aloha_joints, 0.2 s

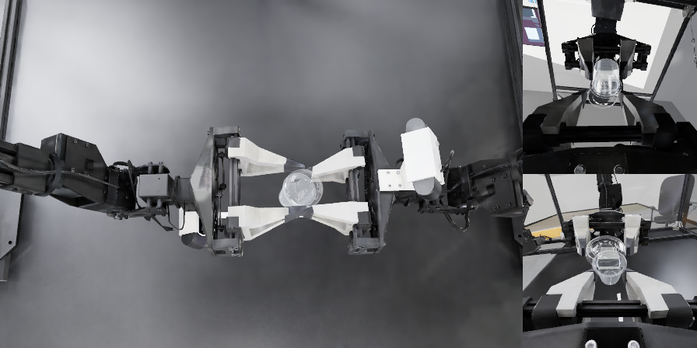R joints -1 10 59 0 -68 5, -2 -42 151, 0 100 -1, 99 0 -10, 33. L joints -1 12 45 -1 -59 175, -2 -35 189, 1 -100 4, 99 1 -11, 47. Camera -152 9 781, 27 -1 -96, -1 -100 0
[-0.016, 0.216, 0.780, -0.024, -1.036, 3.052, 0.71, -0.013, 0.173, 1.037, 0.001, -1.192, 0.096, 0.49]

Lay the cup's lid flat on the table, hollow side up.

[-0.012, 0.168, 0.805, -0.021, -1.002, 2.996, 0.67, 0.004, 0.257, 1.048, 0.013, -1.282, 0.089, 0.45]
